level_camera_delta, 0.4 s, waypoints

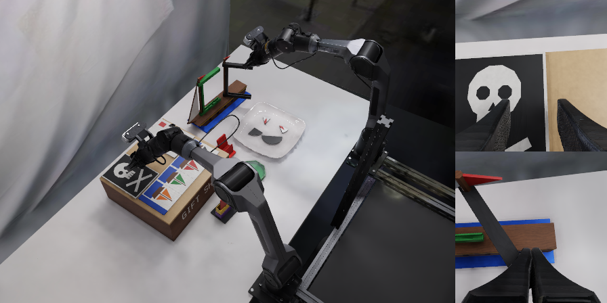R 83 931 1140, -48 76 45, 70 1 72, 0. L -287 994 741, -58 76 28, 56 13 82, 39. Camera 1158, 0 79 61, 100 0 0

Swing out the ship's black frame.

R495504470499500499500 L500500500500500500499
